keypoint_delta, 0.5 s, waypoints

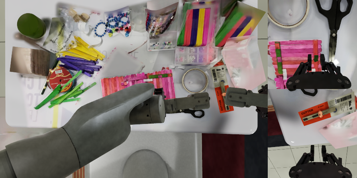R 328 610 -36, 0 100 0, 13 0 99, 17. L 67 687 -43, 26 96 2, 11 -1 -99, 20. Camera 706, -4 100 0, 100 4 0

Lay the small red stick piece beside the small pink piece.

R500500500501500504500500495 L483479498504500461495501543
